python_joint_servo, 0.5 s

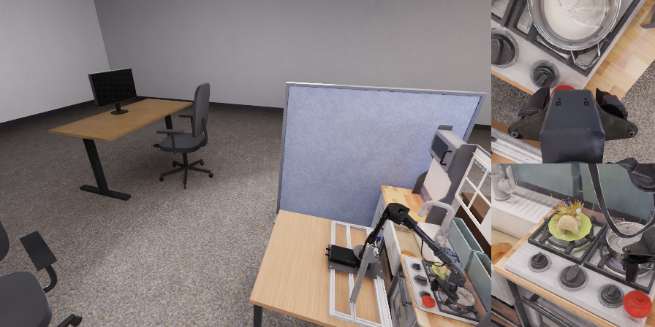R joints -27 9 21 2 61 -61, 271 -131 77, 0 3 -100, 54 -84 -2, 55. Camera -249 -997 997, -31 84 -46, 94 34 0
arm.servo_j([-0.477, 0.150, 0.365, 0.042, 1.065, -1.061])
arm.gripper.move(0.055)

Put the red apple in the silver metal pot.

arm.servo_j([-0.512, 0.098, 0.470, 0.026, 0.991, -1.180])
arm.gripper.move(0.056)
